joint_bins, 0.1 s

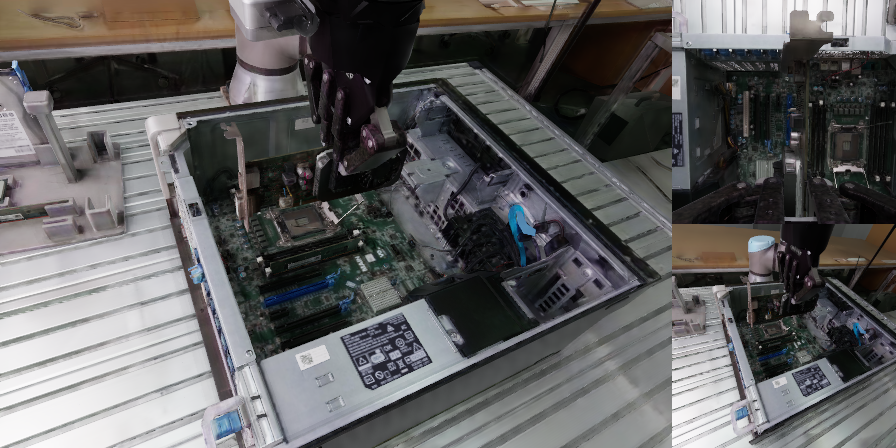R joints 62 -96 108 -103 -89 -119, 457 -90 241, 0 1 -100, -100 -2 0, 16. Camera 701 -243 490, -55 37 -75, 42 90 14

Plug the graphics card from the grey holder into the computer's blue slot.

128 129 131 125 128 128 0
